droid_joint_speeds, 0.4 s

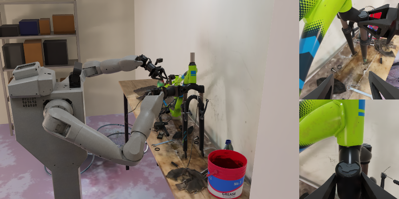R joints -62 -20 50 96 -52 -38 -32, 764 68 416, 93 36 -2, 35 -91 22, 35. L joints 108 70 -92 -99 89 38 23, 670 249 441, 59 -68 -44, -75 -66 2, 51. Torso joints -240. Base. Camera 205 -1832 1067, 16 93 -34, 98 -17 0

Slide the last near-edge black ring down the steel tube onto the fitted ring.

[0.00, 0.00, 0.00, 0.00, 0.00, 0.00, 0.00, 0.69, -0.16, 0.08, 0.03, -0.22, 0.04, -0.04, -0.24, 0.43, 0.000, 0.000, 0.000, 0.000]
